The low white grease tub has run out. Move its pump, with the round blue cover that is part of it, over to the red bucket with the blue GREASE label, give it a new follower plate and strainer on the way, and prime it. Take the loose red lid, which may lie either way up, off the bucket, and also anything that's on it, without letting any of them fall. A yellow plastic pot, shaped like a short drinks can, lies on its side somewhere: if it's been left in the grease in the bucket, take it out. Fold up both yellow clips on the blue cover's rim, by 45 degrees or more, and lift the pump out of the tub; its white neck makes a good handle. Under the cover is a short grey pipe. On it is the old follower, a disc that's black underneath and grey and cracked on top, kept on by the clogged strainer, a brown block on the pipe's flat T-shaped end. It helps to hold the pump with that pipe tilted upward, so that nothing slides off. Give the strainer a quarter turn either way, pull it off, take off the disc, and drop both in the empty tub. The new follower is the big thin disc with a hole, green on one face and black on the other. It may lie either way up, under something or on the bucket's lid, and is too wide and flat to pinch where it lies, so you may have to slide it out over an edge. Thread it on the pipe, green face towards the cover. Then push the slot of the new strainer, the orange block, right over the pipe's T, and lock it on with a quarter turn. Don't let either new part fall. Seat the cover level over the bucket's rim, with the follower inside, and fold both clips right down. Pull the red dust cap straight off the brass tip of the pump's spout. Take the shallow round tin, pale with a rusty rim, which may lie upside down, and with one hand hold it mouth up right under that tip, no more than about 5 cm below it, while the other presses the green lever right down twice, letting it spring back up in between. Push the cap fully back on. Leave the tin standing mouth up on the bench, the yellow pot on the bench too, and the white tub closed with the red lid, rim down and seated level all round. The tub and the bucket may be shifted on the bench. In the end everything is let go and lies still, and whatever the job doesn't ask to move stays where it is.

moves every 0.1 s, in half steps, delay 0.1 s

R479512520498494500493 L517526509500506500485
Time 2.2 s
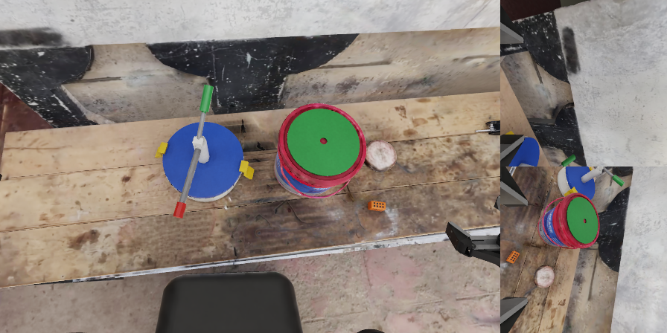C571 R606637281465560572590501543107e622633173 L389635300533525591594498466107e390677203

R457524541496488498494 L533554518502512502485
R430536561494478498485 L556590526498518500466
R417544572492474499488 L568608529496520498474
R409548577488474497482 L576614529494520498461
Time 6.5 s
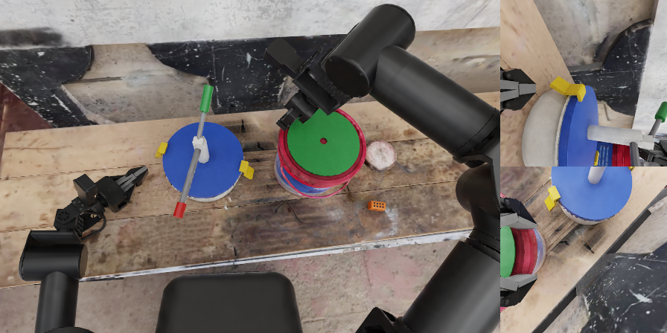C571 R533668340481597515562500579062e589595276 L441708317565526571574500433000e412691192

R536502473e534486475
R500500500
R500500500500500500500
R492500501
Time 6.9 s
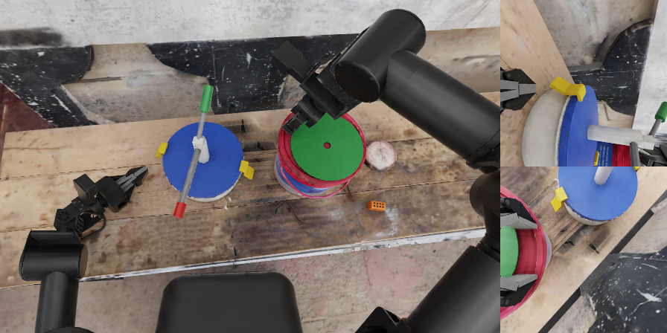C571 R535668338481597515562500579062e592594274 L441708317565526571574500433000e412691192

R502500496
hold
hold
hold
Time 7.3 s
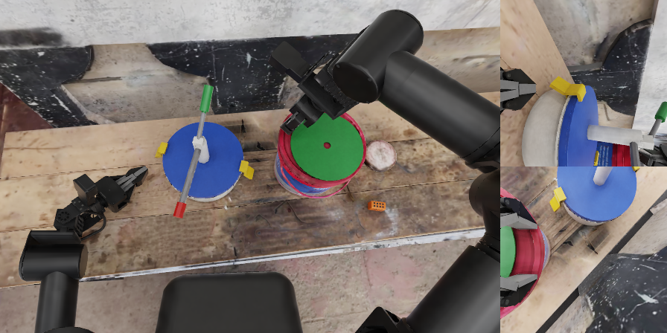C571 R535668338481597515561500579062e592594274 L441708317565526571574500433000e412691192

hold
R504498498
R506498496
R509498491
R513498491
R515498491e511486485
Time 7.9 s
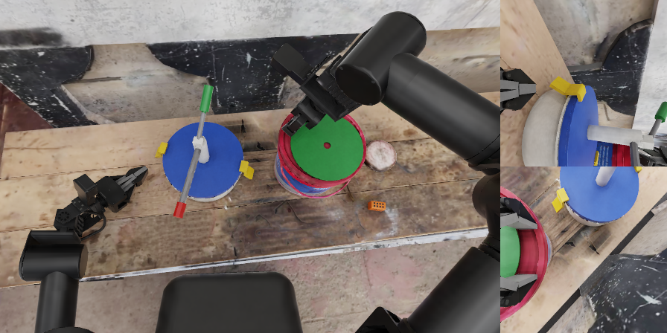C571 R536668336481597515561500579062e593594273 L441708317565526571574500433000e412691192

R515498491e511482485
R514498495
R506498500
hold
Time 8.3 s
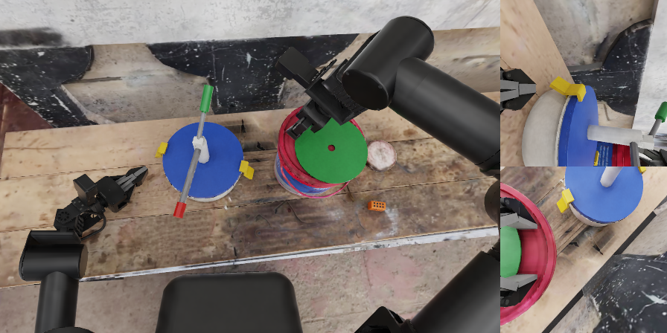C571 R538668335481597515561500579062e595592271 L441708317565526571574500433000e412691192

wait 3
R508498495
R513496491
R519496487
R521498484
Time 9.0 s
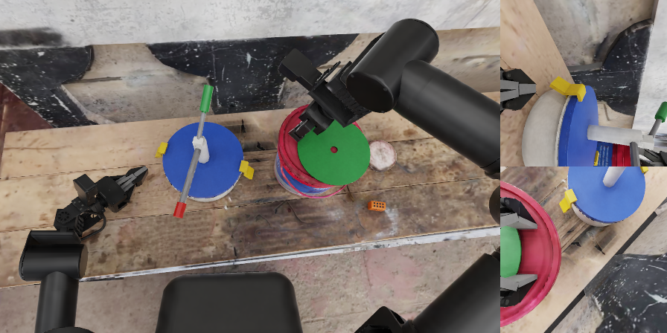C571 R541668333481597514561500579062e597592270 L441708317565526571574500433000e412691192

R521498486
R519498489
R513498491e509486485
R510498493e505484488
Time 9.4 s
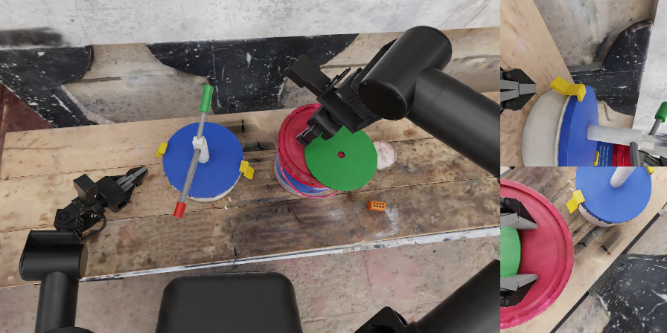C571 R544668330480597515561500579062e600591267 L441708317565526571574500433000e412691192

R504464498
R496432502502500502500
R460440507524498526500
R430468503542496551500
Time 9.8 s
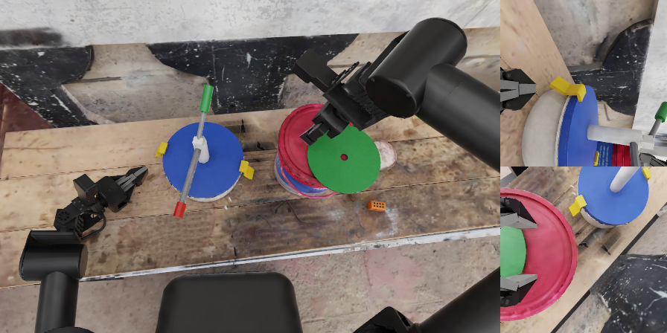C571 R542659331474594521561499579062e605592262 L441708317565526571574500433000e412691192

R413492484548500557500
R398502471552502554500
R384514452552506548500
R381526440549512545500
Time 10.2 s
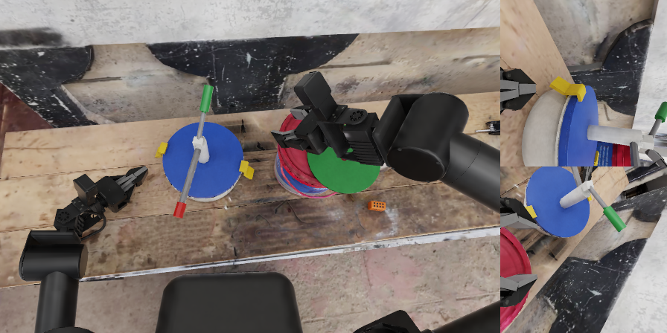C571 R522657329445562555565491575062e618606255 L441708317565526571574500433000e412691192

R383550428543514543500
R390572422537518541500
R394596425527516542500
R393610434521512545500
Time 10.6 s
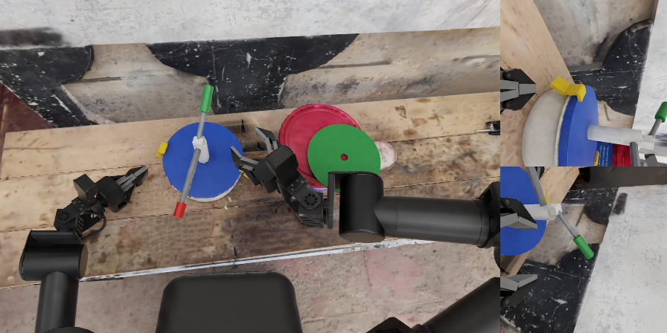C571 R500665318442519579578489561062e613627263 L441708317565526571574500433000e412691192

R419602456515510535500
R435584465508506527500e417634520
R469540486505506516500e458576501
R488518495
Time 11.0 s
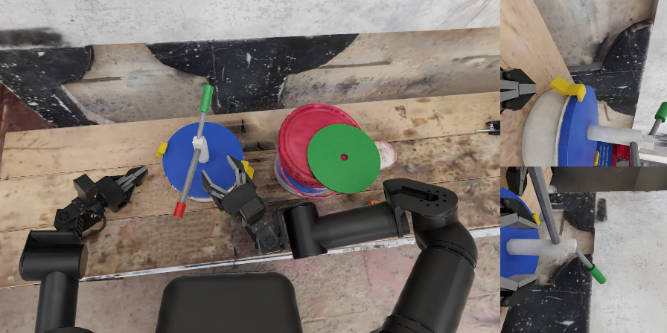C571 R488680311445501583583499555062e598649273 L441708317565526571574500433000e412691192

R498498502
R498496502
R498496502
R498496502
R498496502
R498496502
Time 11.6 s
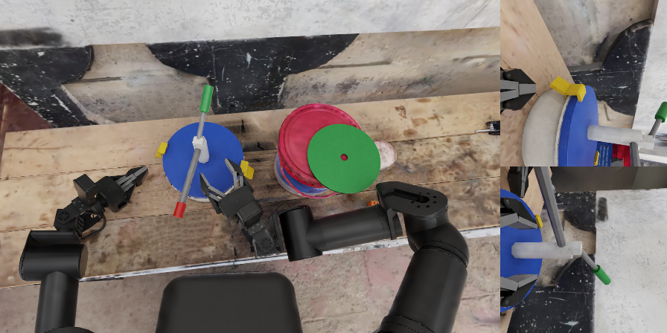C571 R488680311445500583583499555062e596652273 L441708317565526571574500433000e412691192

hold
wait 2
R485506519 L511516513
R471512538 L522534528
R462516551500500500495 L537528541500498498500
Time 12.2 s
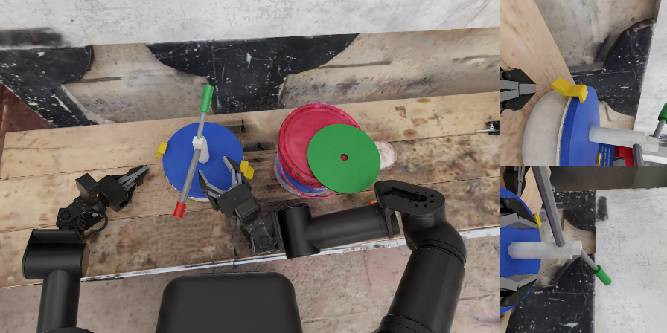C571 R485681315445500584584500555062e594652274 L442712319565527572574500433000e413692194

R460516555 L544514549
R465510547500502500485 L546502549
R473502538500502500487 L541496545
R483500519500500500460 L524494526
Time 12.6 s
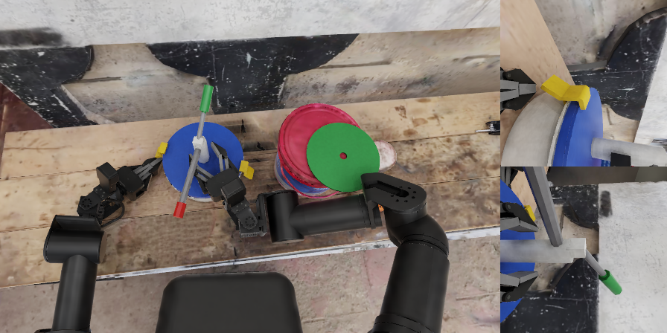C571 R478683325446501584584500554048e587654277 L450714328564526572575500434000e416695201

R494500506500500500460 L509496509
R500500500500498500463
R500500500500498500471
R500500500500500500471
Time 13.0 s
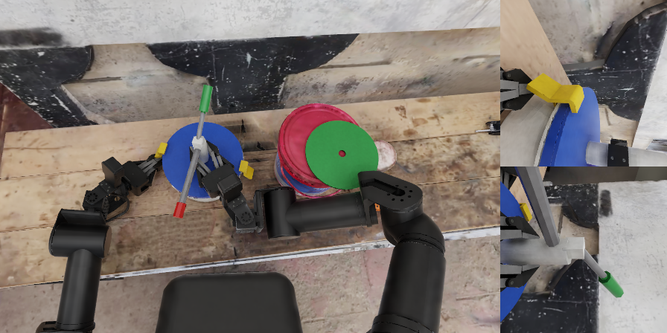C571 R478683325445500584584500555030e586654277 L452713329564526572575500434000e417695204

R500500500500500500471
L498484502
L496466502
L484448505
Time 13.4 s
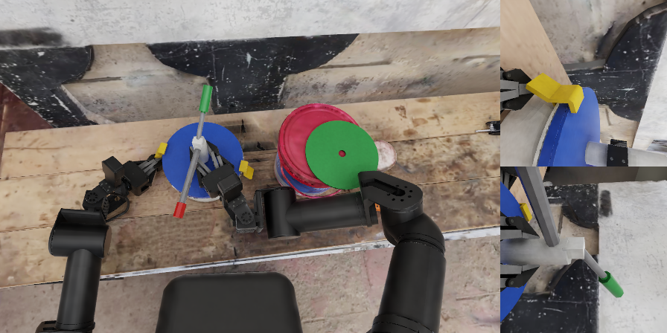C571 R478683325445500584584500555030e586654277 L451711329564527572575499434000e416695204

L478442506
L473436508
L470434506
L480454505
